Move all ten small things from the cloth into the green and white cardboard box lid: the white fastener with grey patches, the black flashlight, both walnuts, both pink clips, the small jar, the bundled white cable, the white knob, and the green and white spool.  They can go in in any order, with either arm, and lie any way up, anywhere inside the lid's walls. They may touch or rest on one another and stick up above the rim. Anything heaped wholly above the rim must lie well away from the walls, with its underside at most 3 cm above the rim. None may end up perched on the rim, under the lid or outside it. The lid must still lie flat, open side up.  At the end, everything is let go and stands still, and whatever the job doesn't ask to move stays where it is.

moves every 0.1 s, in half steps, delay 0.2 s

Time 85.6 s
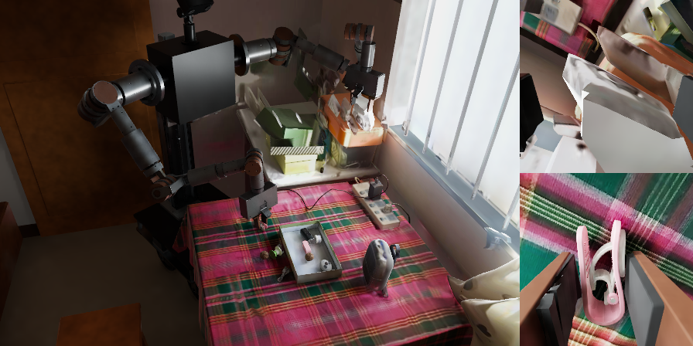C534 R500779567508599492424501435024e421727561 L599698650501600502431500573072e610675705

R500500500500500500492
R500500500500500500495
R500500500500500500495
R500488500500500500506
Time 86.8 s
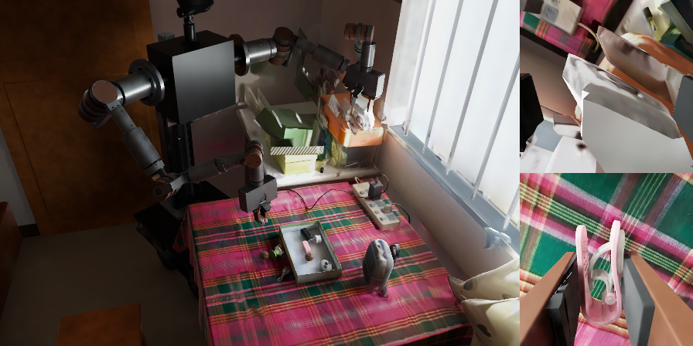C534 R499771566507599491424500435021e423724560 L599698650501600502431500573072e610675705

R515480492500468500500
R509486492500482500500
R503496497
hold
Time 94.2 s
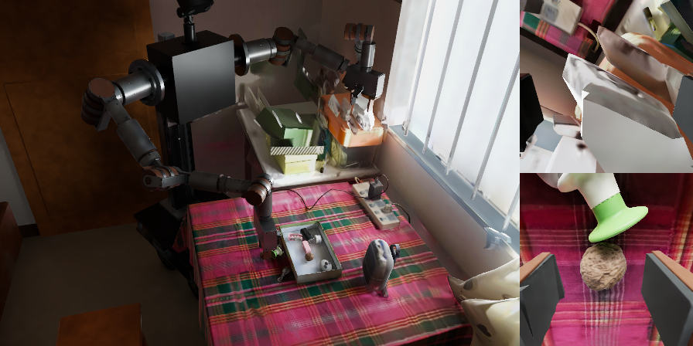C534 R503774526501600500523500403045e427707543 L599698650501600502431500573072e610675705

R500514500
R499508501
R499504501500500500495
R500502500500500500495
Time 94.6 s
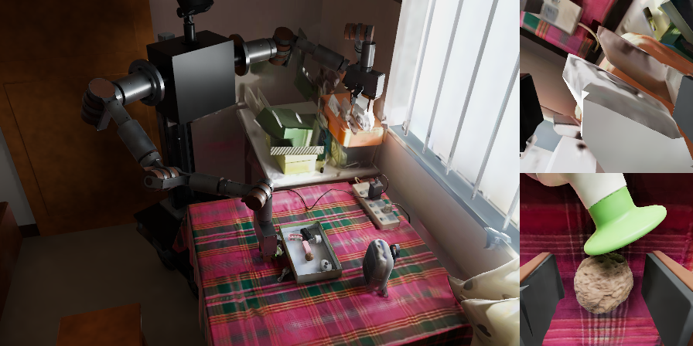C534 R502778526501600500523500403045e427707544 L599698650501600502431500573072e610675705

R500500500500500500492
R500500500500500500492
R500500500500500500492
R500500500500500500492
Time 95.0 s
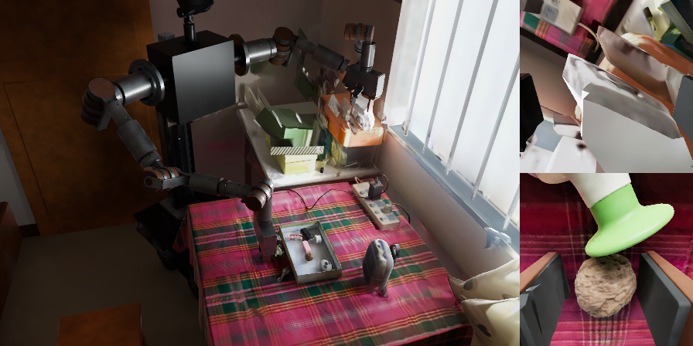C534 R502779527501600500523500403038e427708544 L599698650501600502431500573072e610675705

R500500500500500500492
R500500500500500500492
R500500500500500500492
R500500500500500500495
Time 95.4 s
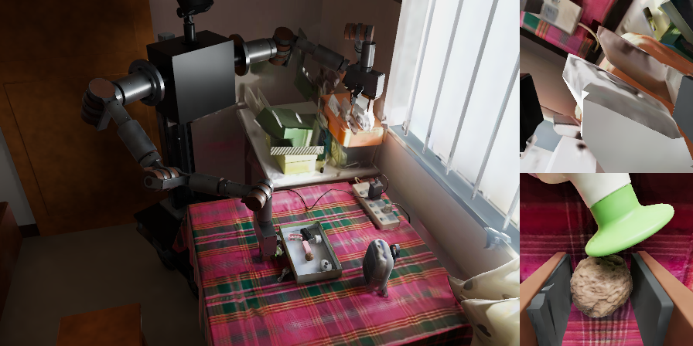C534 R502779527501600500523500403030e427708544 L599698650501600502431500573072e610675705

R500500500500500500495
R500488500500500500506
R500476500
R501472499
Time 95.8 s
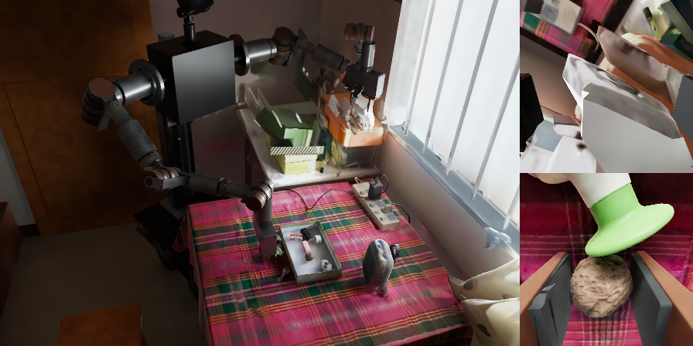C534 R502779527501600500523500403030e427708544 L599698650501600502431500573072e610675705

R501472499
R501472499
R501470499
R500470500
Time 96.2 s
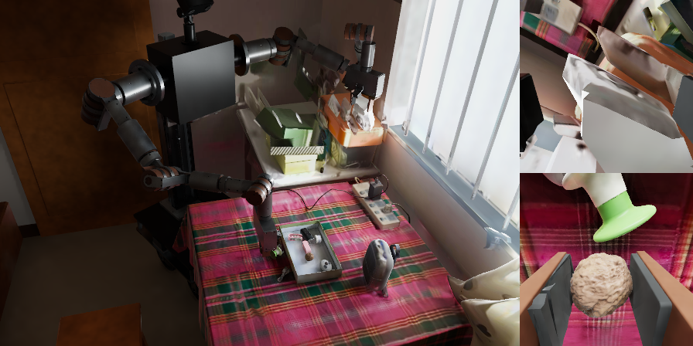C534 R502773527500600500524500403030e427707543 L599698650501600502431500573072e610675705

R500480500
R510484498500506500500
R517480496500514500500
R511486499500508500500
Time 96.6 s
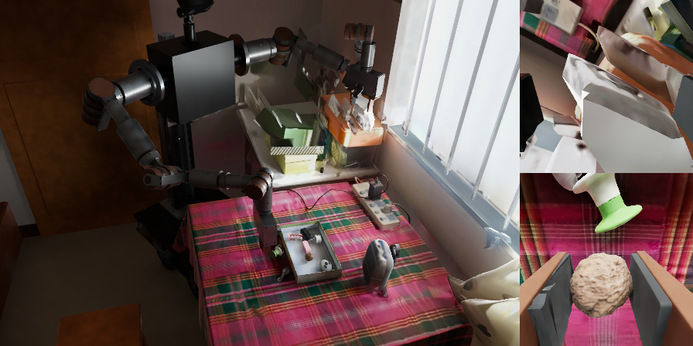C534 R502768527500600500523500403030e427705543 L599698650501600502431500573072e610675705

R504496501
hold
hold
hold
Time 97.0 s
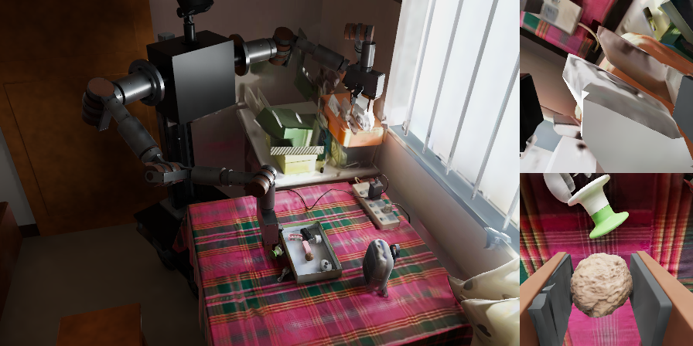C534 R504766526500600500518500402030e429702543 L599698650501600502431500573072e610675705

R514502499500500494500e501502501
R555506495500498479500e500506506
R594504490499496462500e502510510
R608500487498498458500e502512513
R596494486496500462500e503510511
